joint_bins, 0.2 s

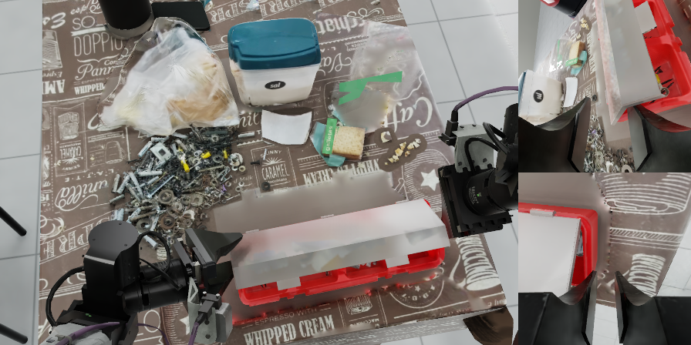R joints -13 100 67 -47 -18 -25, 314 -266 57, 23 26 -94, 25 -95 -20, 18. L joints -11 75 14 33 57 75, 262 53 93, 31 -91 -26, -66 -1 -76, 38. Camera -1 -1 868, 45 3 -89, 1 -100 -2

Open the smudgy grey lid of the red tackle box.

128 128 127 129 128 129 58 127 128 128 128 127 128 110
